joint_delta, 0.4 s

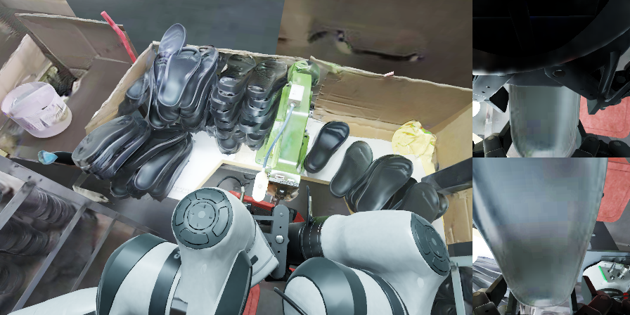R joints -7 -58 41 -157 65 105 89, 236 -28 317, -2 49 -87, -100 -3 0, 89. L joints 28 -78 -58 -143 -67 85 83, 238 2 305, 6 -19 -98, -100 -4 -5, 73. Camera 175 19 923, 40 7 -91, 18 -98 0

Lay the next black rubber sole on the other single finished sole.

R504506511489517516486501 L500501501500501497502460
